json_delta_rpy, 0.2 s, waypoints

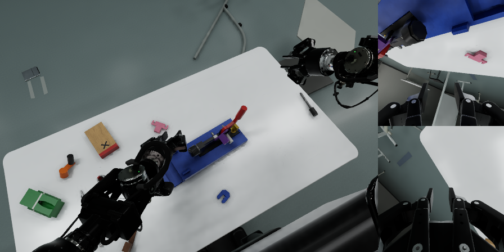R 484 -365 206, 70 5 -71, -63 51 -59, 29. L 450 65 131, 56 -57 -61, 50 81 -30, 45. Camera 136 167 847, 40 -20 -89, -45 -89 0

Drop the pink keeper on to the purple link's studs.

{"right": {"position": {"x": 0.1, "y": 0.2, "z": -0.1}, "rotation": {"roll": -0.2, "pitch": 0.0, "yaw": 0.1}, "grip": 0.34}, "left": {"position": {"x": 27.1, "y": 31.1, "z": -30.0}, "rotation": {"roll": 4.6, "pitch": -8.6, "yaw": -4.7}, "grip": 0.52}}
